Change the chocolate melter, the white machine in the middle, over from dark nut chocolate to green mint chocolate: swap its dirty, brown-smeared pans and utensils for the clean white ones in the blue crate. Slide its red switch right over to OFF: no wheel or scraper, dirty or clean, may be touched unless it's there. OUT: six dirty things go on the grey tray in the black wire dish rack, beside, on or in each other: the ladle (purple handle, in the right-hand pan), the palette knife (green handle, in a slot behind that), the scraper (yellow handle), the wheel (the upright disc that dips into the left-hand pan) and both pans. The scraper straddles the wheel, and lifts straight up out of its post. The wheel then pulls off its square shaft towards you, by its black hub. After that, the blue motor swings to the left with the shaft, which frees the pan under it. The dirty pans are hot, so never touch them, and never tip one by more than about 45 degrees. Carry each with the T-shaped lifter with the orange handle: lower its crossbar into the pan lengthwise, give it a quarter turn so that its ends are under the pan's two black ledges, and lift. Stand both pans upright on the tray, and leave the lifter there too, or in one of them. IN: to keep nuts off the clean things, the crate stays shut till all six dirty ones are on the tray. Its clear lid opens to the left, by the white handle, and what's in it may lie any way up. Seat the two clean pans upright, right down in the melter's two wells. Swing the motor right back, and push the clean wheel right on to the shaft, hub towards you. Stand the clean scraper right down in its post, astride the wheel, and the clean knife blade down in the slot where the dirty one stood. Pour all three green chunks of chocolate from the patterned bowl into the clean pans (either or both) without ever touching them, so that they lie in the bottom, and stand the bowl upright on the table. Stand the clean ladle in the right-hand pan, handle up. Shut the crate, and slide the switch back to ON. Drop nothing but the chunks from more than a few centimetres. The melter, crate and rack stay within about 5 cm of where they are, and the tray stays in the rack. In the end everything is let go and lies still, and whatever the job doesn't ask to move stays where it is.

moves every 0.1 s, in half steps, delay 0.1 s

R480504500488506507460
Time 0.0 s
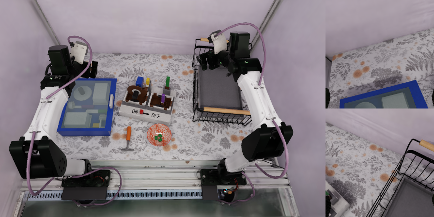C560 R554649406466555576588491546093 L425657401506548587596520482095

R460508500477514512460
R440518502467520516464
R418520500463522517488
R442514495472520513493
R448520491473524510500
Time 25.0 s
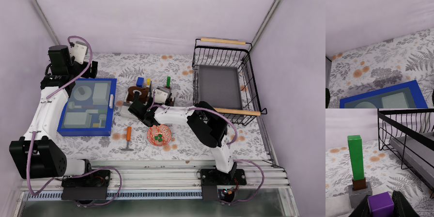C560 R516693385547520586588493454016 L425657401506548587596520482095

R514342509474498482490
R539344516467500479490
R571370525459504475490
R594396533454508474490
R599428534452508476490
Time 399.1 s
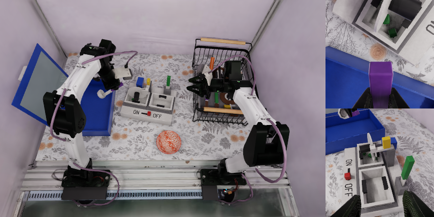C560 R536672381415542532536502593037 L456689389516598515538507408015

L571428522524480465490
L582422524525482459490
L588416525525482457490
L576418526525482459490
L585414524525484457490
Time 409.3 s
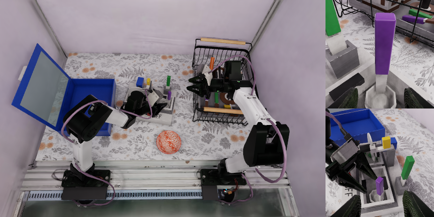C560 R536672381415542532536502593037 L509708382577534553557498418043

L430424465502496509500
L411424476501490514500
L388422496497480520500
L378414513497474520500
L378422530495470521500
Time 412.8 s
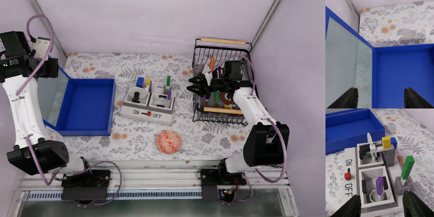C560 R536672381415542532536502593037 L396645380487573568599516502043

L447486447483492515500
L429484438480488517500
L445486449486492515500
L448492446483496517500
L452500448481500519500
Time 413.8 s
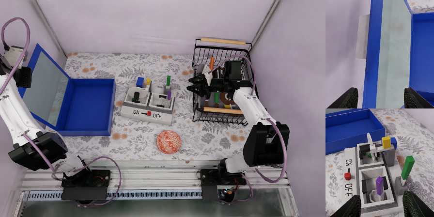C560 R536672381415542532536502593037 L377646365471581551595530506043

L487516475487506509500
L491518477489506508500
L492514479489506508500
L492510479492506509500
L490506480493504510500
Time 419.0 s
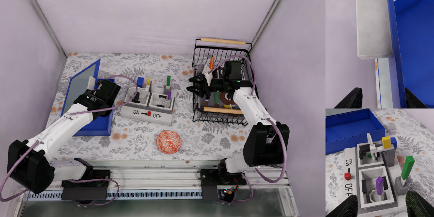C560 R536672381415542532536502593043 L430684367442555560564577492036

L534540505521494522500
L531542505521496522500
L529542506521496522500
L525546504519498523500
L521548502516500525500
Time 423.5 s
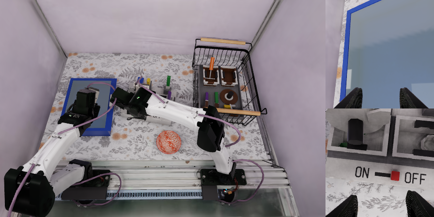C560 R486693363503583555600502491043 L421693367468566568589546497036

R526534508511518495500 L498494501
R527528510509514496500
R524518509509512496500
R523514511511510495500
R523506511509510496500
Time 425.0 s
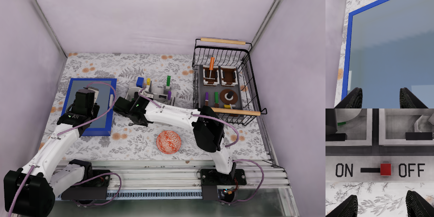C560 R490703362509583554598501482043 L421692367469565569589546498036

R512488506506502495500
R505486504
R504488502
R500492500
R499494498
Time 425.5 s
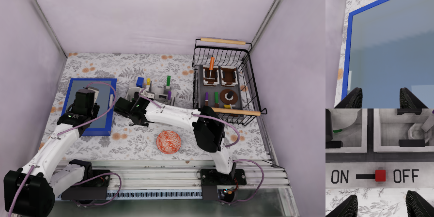C560 R491702363512581557598499481043 L421692367469565569589546498036

R497498500
R496498501
R496498501
R494498499
R494498499
R496498501
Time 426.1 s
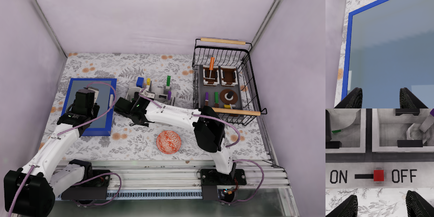C560 R492702363512581557598499481043 L421692367469565569589546498036

hold
hold
hold
hold
R496464508502500503460
R493426515508502507460
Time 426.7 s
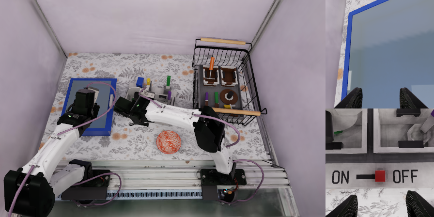C560 R491699363511581557598500481014 L421692367469565569589546498036

R489392528515500511472
R491380539521498512500
R493396552530494510500
R489410563538488507500
R482444570544484502500
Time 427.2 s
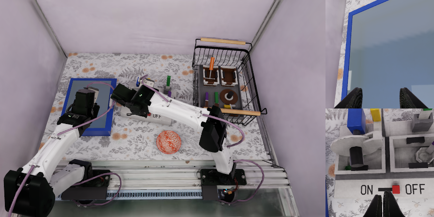C560 R488681370502575566598513482000 L421692367469565569589546498036

R473470575548482502500
R472514570550480493500
R467538566550480490500
R462556550545482490500
R460560534540484490500
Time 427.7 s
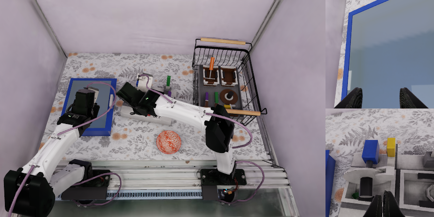C560 R486685380497558582599510496000 L421692367469565569589546498036

R462556523535488494500
R459570512527490490500
R451586501521490487500
R447598492515490484500
R449598485511490485500
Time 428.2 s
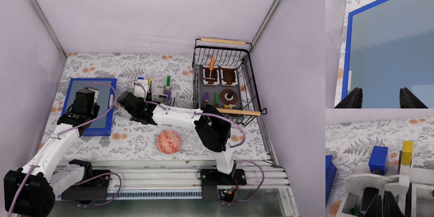C560 R480693383494545589600507503000 L421692367469565569589546498036

R455586486508492487500
R462570488507494490500
R467560489507494492500
R468550491506496495500
R476542498505496496500
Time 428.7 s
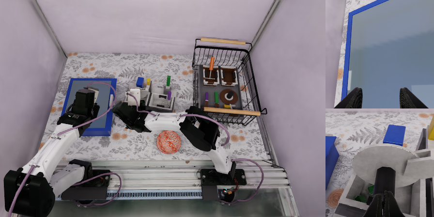C560 R474704381493543590600502507000 L421692367469565569589546498036

R484540502
R489538505
R492538509
R495542511
R498544511
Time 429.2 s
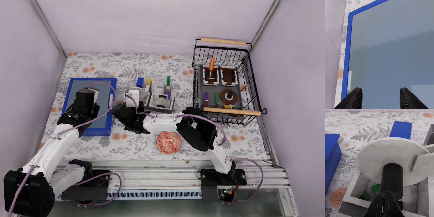C560 R473705381492542590600502508000 L421692367469565569589546498036

R498544507
R501542504
R500542503500500493500
R500542500498500494500
R500542500498500494500
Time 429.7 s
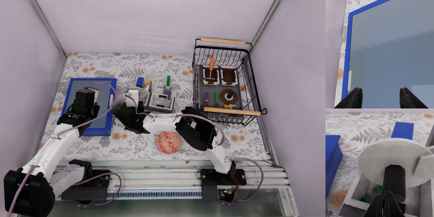C560 R473706382492542591600502508000 L421692367469565569589546498036

R500538500498500494500
R500532500
R500520500
R500506500
hold
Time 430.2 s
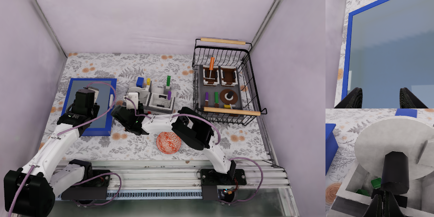C560 R472711382493543590600500508000 L421692367469565569589546498036

hold
hold
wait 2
R504500505
R504500512502502499500
R503500515
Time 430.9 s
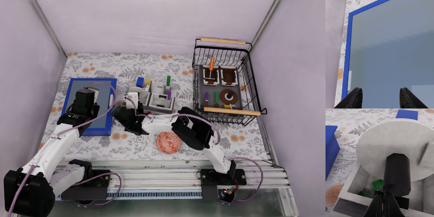C560 R472710382493542590600500508000 L421692367469565569589546498035

R504500519501504502500
R500500520
R498500521502504503500
R495496516
R492492513
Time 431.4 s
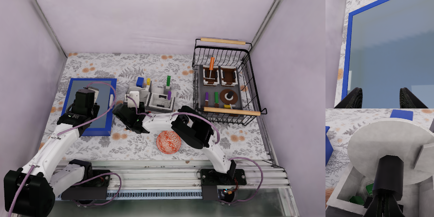C560 R474712385495542590600499506000 L421692367469565569589546498035

R490486510
R490486510
R490486510
R492488509
R492488509
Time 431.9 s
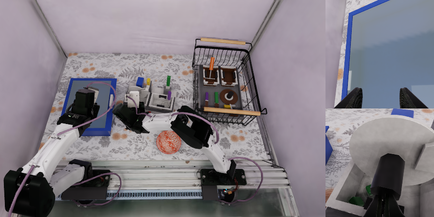C560 R474712385495542591600499506000 L421692367469565569589546498035

R494488509
R496488508
R500488507
R502488506
R502490506
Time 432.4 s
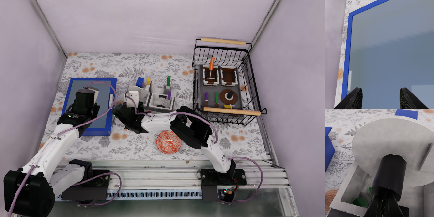C560 R473712385494542591600500506000 L421692367469565569589546498035

R502490506
R502490506
R502490506
R501490504
R501490504
R501490504
R501492504
R502494503
R502494503
R502494503
R502494503
R502494503
R502494503
R502494503
R502494503
R502494503
R502496503
R502496503
R506496501
R510496500500502500500
R513496501
R514496499
R514496499
R514496499
R514496499
R514496499
R514498499
R516502498
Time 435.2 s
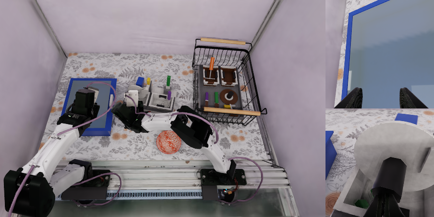C560 R472710386494541591600502506000 L421692367469565569589546498035

R515508497
R515508497
R510510497496500495500
R508512497496500495500
R506512498496500495500
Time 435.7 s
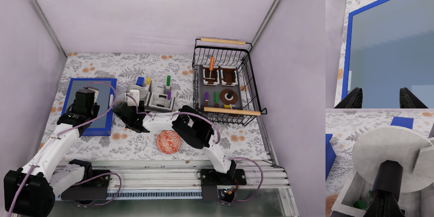C560 R474709386494541591600502506000 L421692367469565569589546498035

R506512498496500495500
R506512498496500495500
R506510498496500495500
R506510498
R503508498
R502506499
R499504498
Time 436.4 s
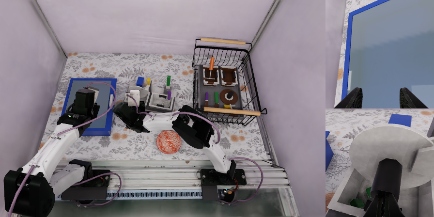C560 R474710386495542591600501505000 L421692367469565569589546498035

R499504498
R499504498
hold
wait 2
R494492472
R489480444
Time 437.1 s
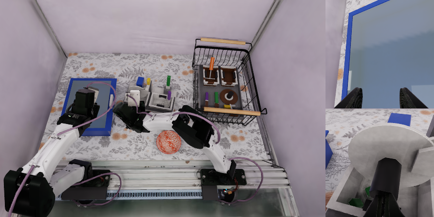C560 R475710385495542591600500505000 L421692367468565569589546498035

R488480447
R485472439492486503500
R483472436484474505500
R483472423467468499500
R478472417456464498500
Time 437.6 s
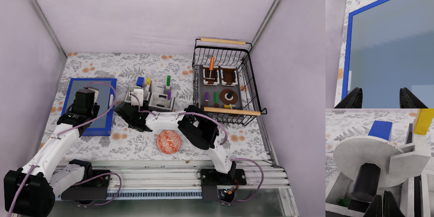C560 R481704383498545589600500503000 L421692367468565569589546498035

R477480408448470493500
R477488401441474491500
R486492396441484491500
R502496392439492488500
R516500394443502490500
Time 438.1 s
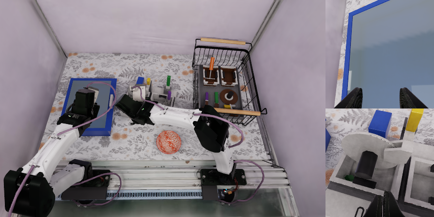C560 R483697375496566575600498507000 L421692367468565569589546498035

R522502402448510493500
R514510415459508495500
R511520427466516500500
R505526436472522506500
R497532448480522510500
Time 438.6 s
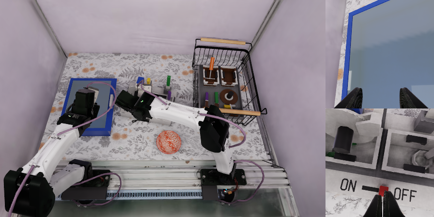C560 R491694367507579562600496494000 L421692367468565569589546498035

R488540457486516508500
R482546461488508504500
R478548464490504503500
R480554465490500500500
R481558464490500497500
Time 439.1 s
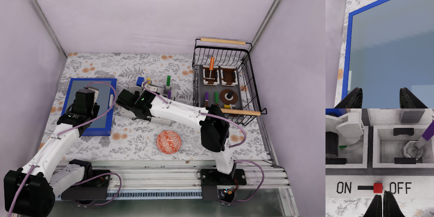C560 R494694367510579560598502480000 L421692367468565569589546498035

R480558465490498497500
R472550466490496497500
R471546467492492496500
R468546466492490496500
R468546466491490494500
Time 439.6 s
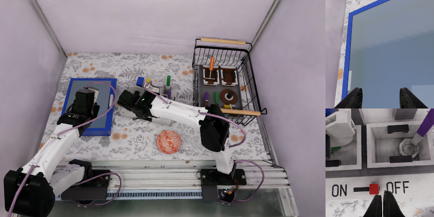C560 R495696367512580559597503476000 L421692367468565569589546498035

R468546466491490494500
R470546465491490494500
R473540470492490496500
R475524473494492499500
R483510480496494501500
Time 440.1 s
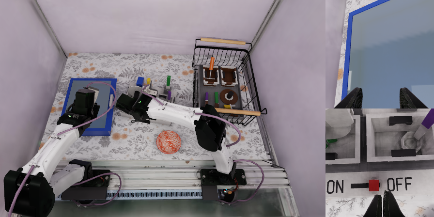C560 R492701364513581557598499479000 L421692367468565569589546498035

R491504492
hold
hold
hold
R501496502
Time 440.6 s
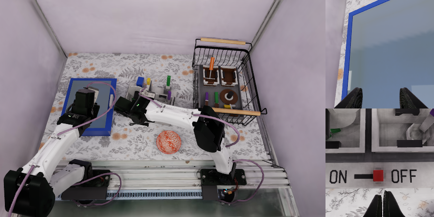C560 R492702363512582556598499480000 L421692367468565569589546498035

R501496502
R501496502
R501496502
R501496502
R501496502
R501496502
R501496502501500502540
R501496502501500502540
R501496502500500500535
R501496502500500500506
R501496502
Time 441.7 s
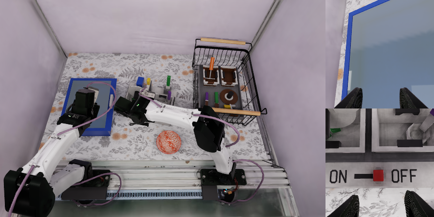C560 R492702363512582556598499480043 L421692367468565569589546498035

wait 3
R497522517501500504500
R496546535500500507500
R494548536500498507500
R503568535498498501500
R504582529495496496500
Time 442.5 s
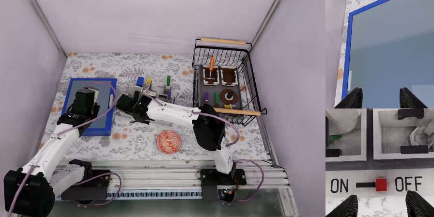C560 R492705369510582557597503478043 L421692367468565569589546498035

R503592515495494494500
R504596505495494494500
R500570497496494495500
R497544500
R477524502
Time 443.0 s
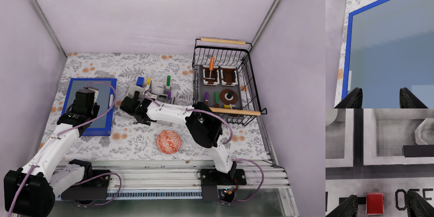C560 R493716370512582555598500479043 L421692367468565569589546498035

R461520501
R463518500
R460514497
R467510492
R464510494
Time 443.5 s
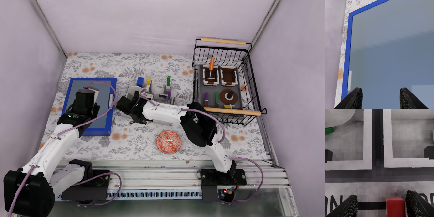C560 R489718372512583555598499479043 L421692367468565569589546498035

R458508496
R462508496
R464508494
R466508495
R466508495
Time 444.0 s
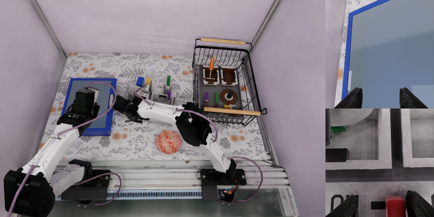C560 R484718373513583554598498480043 L421692367468565569589546498035

R466508495
R471508494
R475508493
R481508491
R481508491
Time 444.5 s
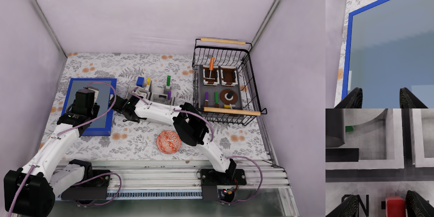C560 R482718374513583554598498480043 L421692367468565569589546498035

R481508491
R481508491
R482508493
R485506493
R489504498
R490502500
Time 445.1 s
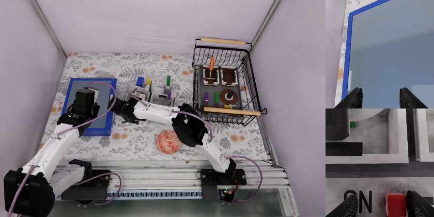C560 R481719373513582555598498480043 L421692367468565569589546498035

R490502500
R490502500
R492502499
R492502499
R493502500
R493502500
R493502500
R493502500
R493502500
R504474499
R517448500
R524420499
R530394498
R530396498
R530400500
R532414504
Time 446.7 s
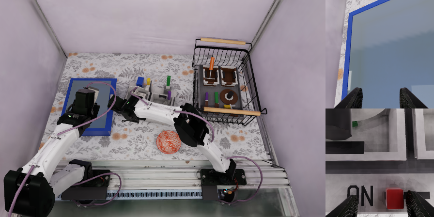C560 R480714372509584554598502480043 L421692367468565569589546498035

R540432503504502495500
R547448503502502489500
R550454503502504486500
R550456503502504486500
R547466503502502486500
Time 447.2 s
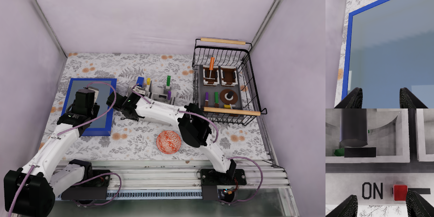C560 R480707371505583555598506481043 L421692367468565569589546498035

R541482505501502484500
R532498504499502486500
R523512501498502487500
R512514499498500491500
R503514498
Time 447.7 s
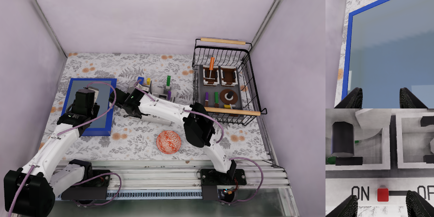C560 R485704372511583555598501480043 L421692367468565569589546498035

R497512500
R497514500
R497514500
R497514500
R497512500
R497512500
R497512500
R497512500
R497510500
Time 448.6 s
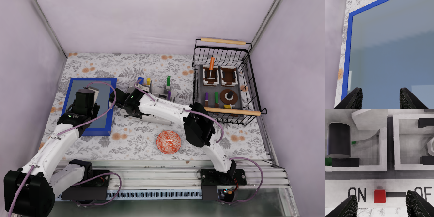C560 R485704372511582555598500480043 L421692367468565569589546498035

R499506498
hold
hold
hold
R501484477510500497500
R500468456522502496500
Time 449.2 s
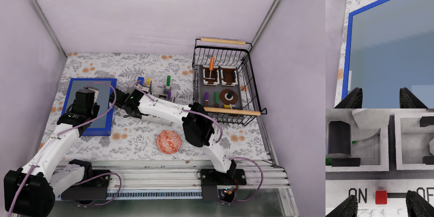C560 R485705372511582556598500480043 L421692367468565569589546498035

R498460450525502497500
R494446455524502502500
R498436474520504507500
R509434488518506507500
R513438491516506505500
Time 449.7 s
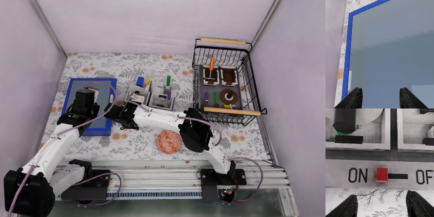C560 R482705364514576563598497482043 L421692367468565569589546498035

R511444485514504505500
R509448478512502503500
R510450480511502505500
R512452486509502506500
R512454493506504505500
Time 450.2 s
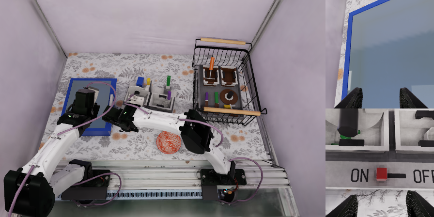C560 R482703362514573566598497482043 L421692367468565569589546498035

R512454496506504505500
R510456497506504505500
R508456497508502507500
R506458498506502508500
R503468498505502506500
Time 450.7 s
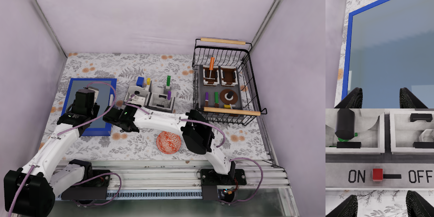C560 R483699362514572568598500481043 L421692367468565569589546498035

R503486498
R502504499
R497512500
R496512501
R496510501
